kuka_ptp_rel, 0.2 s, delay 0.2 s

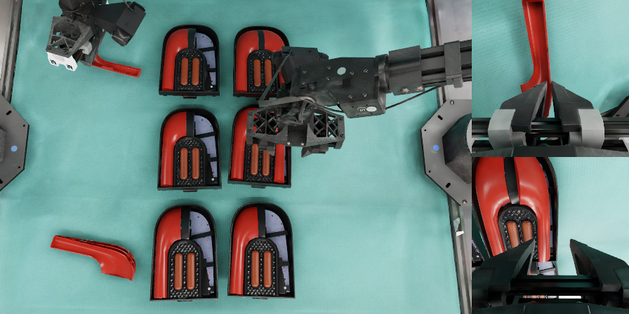R joints -4 10 23 11 59 84, -11 -111 80, -15 -2 -99, -5 -100 3, 46. L joints 46 8 36 -9 61 68, 174 265 45, -26 8 -96, -92 28 27, 5. Camera -192 -10 791, 23 -1 -97, 1 -100 1

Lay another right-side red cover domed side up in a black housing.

R: PTP_REL {A1 0.01, A2 -0.14, A3 0.02, A4 0.00, A5 -0.01, A6 0.02}
L: PTP_REL {A1 -0.26, A2 0.06, A3 -0.19, A4 0.41, A5 0.21, A6 -0.58}
L: GRIP(0.0)
